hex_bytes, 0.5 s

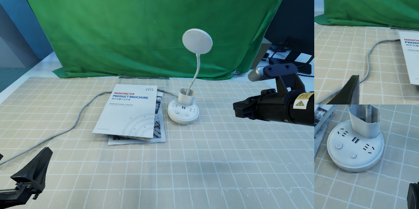R 240 252 240, -19 70 69, 97 1 26, 0. L -271 266 96, -4 21 98, 100 -8 6, 100. Camera 433, 3 73 69, 100 -3 0

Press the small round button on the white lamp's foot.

82D6ACABC88F688756FFF800800800800800800000
